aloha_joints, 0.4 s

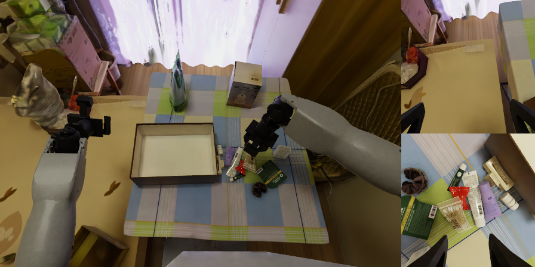R joints -37 -47 62 102 23 8 82, 464 -143 193, -15 18 -97, 59 80 6, 42. L joints -11 24 11 -104 12 44 8, 563 444 215, 78 8 -62, -1 -99 -15, 89. Torso joints -170. Base. Head 0 62. Camera 159 61 860, 47 -2 -88, 1 -100 2
[-0.187, 0.421, 0.186, -1.808, 0.211, 0.762, 0.134, 0.99, -0.647, -0.825, 1.074, 1.781, 0.407, 0.135, 1.426, 0.46, -0.170, 0.000, 0.000, 0.000, 0.000, 1.083]

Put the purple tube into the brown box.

[-0.187, 0.421, 0.186, -1.808, 0.211, 0.762, 0.134, 0.98, -0.683, -0.735, 1.191, 1.679, 0.507, 0.298, 1.363, 0.48, -0.170, 0.000, 0.000, 0.000, 0.000, 1.083]
